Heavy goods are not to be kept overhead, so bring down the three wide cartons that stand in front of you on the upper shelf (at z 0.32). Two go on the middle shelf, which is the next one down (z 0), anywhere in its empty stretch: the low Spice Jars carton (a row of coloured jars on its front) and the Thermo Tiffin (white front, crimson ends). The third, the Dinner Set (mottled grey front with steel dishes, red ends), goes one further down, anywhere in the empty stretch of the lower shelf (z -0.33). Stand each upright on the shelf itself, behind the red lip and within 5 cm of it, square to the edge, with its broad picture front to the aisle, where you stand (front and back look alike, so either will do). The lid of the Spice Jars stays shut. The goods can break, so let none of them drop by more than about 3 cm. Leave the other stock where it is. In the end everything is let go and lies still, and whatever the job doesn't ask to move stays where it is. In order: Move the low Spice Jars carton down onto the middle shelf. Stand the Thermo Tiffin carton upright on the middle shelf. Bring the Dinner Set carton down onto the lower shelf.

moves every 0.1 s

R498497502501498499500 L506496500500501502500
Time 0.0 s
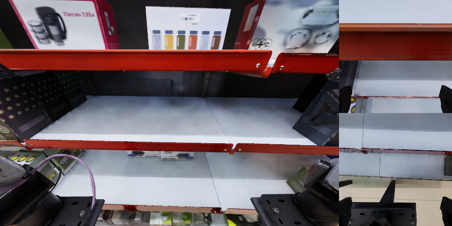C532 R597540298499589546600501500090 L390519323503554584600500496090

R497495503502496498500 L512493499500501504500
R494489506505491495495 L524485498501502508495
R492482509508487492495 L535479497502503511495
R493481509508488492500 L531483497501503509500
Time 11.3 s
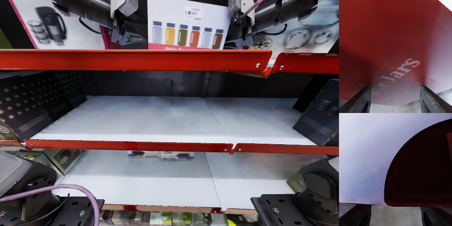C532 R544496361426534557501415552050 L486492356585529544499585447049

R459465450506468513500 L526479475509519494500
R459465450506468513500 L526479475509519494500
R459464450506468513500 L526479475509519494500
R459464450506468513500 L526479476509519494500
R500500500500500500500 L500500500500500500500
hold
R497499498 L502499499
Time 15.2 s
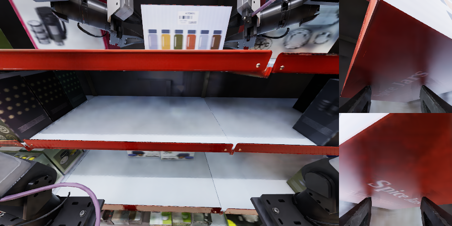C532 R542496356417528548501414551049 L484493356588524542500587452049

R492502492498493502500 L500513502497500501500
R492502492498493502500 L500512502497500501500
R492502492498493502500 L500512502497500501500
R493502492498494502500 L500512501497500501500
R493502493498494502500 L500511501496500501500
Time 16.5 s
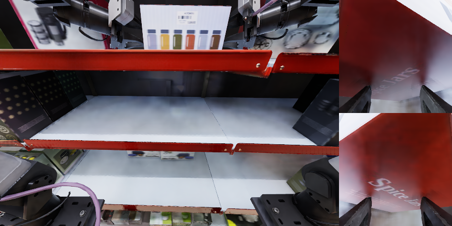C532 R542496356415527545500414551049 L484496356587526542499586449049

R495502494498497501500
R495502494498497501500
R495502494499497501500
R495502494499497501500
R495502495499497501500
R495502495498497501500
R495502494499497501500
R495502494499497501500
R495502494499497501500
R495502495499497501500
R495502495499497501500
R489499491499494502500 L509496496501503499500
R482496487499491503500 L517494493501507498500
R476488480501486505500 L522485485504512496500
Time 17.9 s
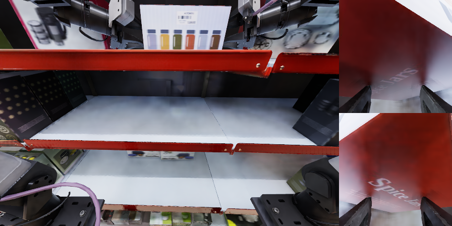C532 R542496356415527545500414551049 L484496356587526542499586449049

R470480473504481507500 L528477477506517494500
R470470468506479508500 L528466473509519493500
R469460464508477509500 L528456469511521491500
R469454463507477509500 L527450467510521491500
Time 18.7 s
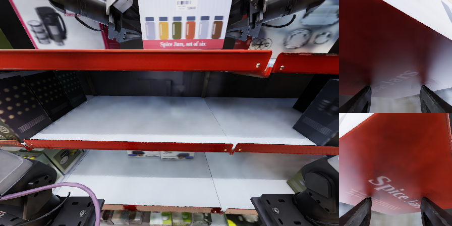C532 R541488354414527543500415553049 L484490357586528542499585447049

R469452457509476510500 L524445456511524490500
R470456459509477509500 L525447456512524490500
R472455458510477510500 L525444451513526489500
R474461462510478509500 L527448452514526489500
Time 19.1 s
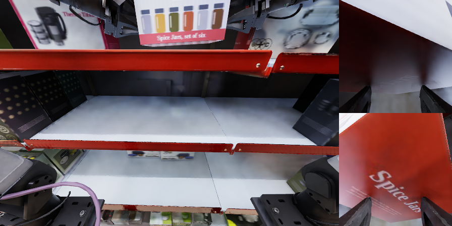C532 R540483350411525539500416554049 L483488356586529542499583445049

R475465465510480508500 L528449453514526489500
R476468470511482507500 L529450454515526488500
R478472474511484506500 L529450454515527488500
R479474477511486506500 L530449453515527488500
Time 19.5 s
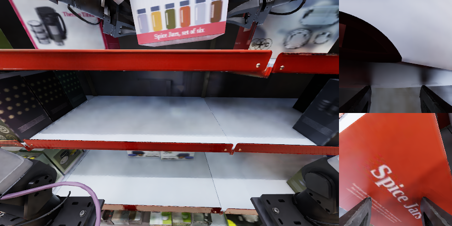C532 R538481347408522533499416554049 L482488357585530544500583444049

R480476480511487505500 L531449452515528488500
R482478483511489504500 L532448452516528488500
R484481488511492503500 L532446451516529487500
R487485495510495502500 L532444448517530487500
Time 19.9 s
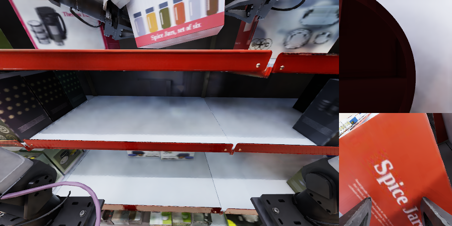C532 R535477341405518524497415553049 L481490358584532544499581442049

R490488501509498501500 L532441446518530486500
R491491506509500500500 L533440446519530486500
R493493510509503499500 L533439446519530486500
R494495513509504499500 L532439446519530486500
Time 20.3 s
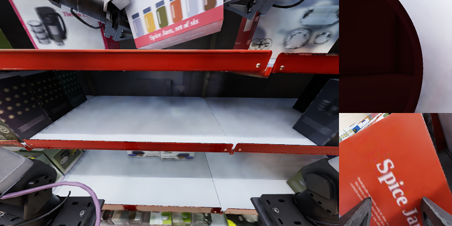C532 R534476338403516519496415552049 L481491358584533544499581441049

R500500500500500500500 L500500500500500500500
R500500500
R501501503 L502496498
R504504517501507498500 L501482497506502497500
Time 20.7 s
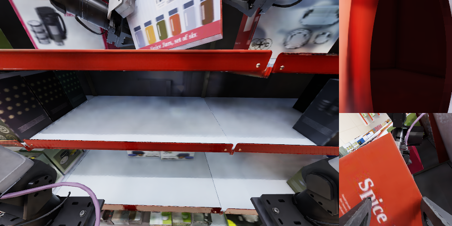C532 R532474334401512509494415553049 L482496358583537542497578437049

R505506523502510496500 L500478496507501496500
R506507523502511496500 L500478496507501496500
R506507522502512496500 L500478496507501496500
R506508522502512496500 L500478496507501496500
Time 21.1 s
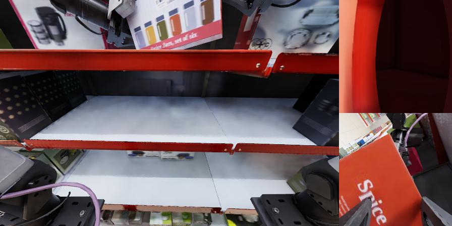C532 R532474334401511507494415552049 L482496358583537542497578437049

R507508522502512496500 L500479496506501496500
R507509522501512496500 L500480496506501497500
R506509521500512495500 L500483496505501497500
R506509521500512495500 L500485496504501498500
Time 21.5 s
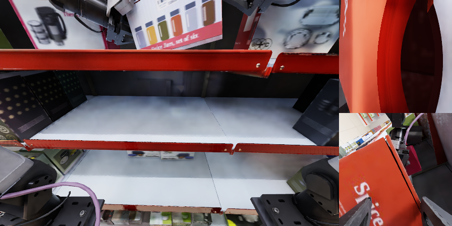C532 R532473335401511509495414551049 L482493358583535543498579439049

R505509519500511496500 L500487497503501498500
R504509517500510496500 L501491497502502499500
R503507514500508497500 L502493497
R501504510500506498500 L503495497
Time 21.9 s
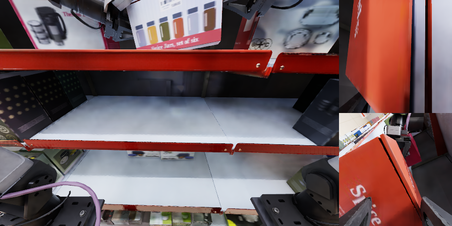C532 R534475338402514515496415553049 L481491358583533545500581441049

R500502506501503498500 L504498496
R499501504 L504500496
R499500503 L504500496
R499498503 L504500496
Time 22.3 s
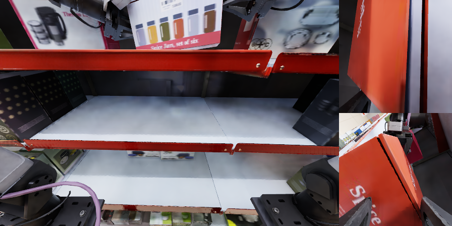C532 R534476339403515516496416554049 L481490359583533545500581442049

R499497503503501500500 L505501496
R499497503503501500500 L505501496
R498497502503501500500 L504501496
R498497502503501500500 L504501496
R498497502503501500500 L504501496
R498497502503501500500 L504501497
R498496502503501500500 L504501496
R498496502503500500500 L504501496
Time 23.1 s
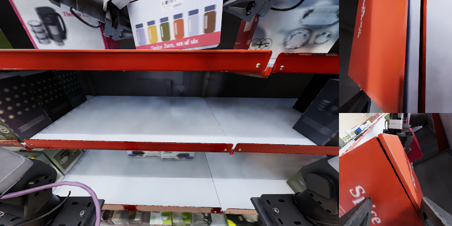C532 R534477339403516517496416554049 L481490358583533545500581442049

R498496501503500500500 L504501497
R498496501503500500500 L504501497
R498496501503500500500 L504501497
R498496501503500500500 L504501497
R498496501503500500500 L504502497
R498496501503500500500 L504501497
R498496501503500500500 L504501497
R497495501504500500500 L509497491501506498500
R496494501505499500500 L514492486502509496500
R495492501506499501500 L518488481503512495500
R494491501507499501500 L522484475504515494500
R496489505508502499500 L521483475505515494500
R499488508508505498500 L521483474506514494500
R501487510508508496500 L521482474507513495500
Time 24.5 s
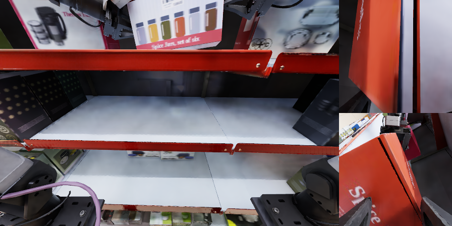C532 R535475340404516521497415552049 L481489358583532545500582442049

R502488511507509496500 L521483474507513495500
R501491512506509495500 L521485476507512496500
R500492513506510495500 L521487478508511496500
R500493516506510495500 L521490481509510497500
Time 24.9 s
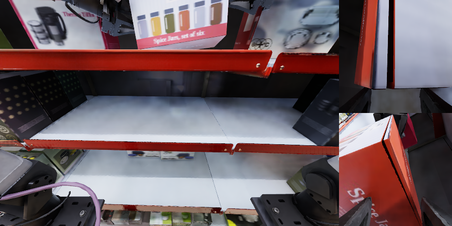C532 R537474344408521532498414551049 L481487355584530546501582443049

R499493516507509496500 L522492483509510498500
R497491515507507497500 L522493486509510499500
R495488513508505497500 L522495489509510499500
R492486507508503499500 L522499491509509500500
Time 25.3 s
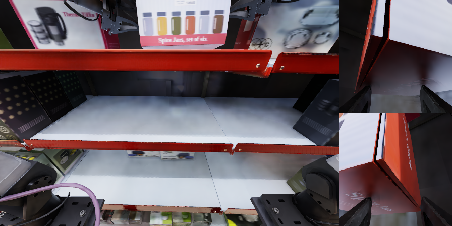C532 R541479352417530547499415553049 L483485354584528546502584446049

R489484500509500500500 L521503493508508500500
R486484490510497502500 L518508496505507501500
R482487484510493504500 L514514501503505502500
R480491480510492505500 L511520505501504503500
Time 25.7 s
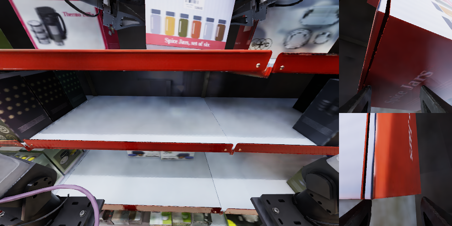C532 R543482357425534556499414551049 L485483350586525544501587450049

R480494479508492505500 L510524507499503503500
R482498482504492504500 L507527510497500504500
R484499485500493504500 L504528513496499505500
R484497485498492504500 L503528514496498505500
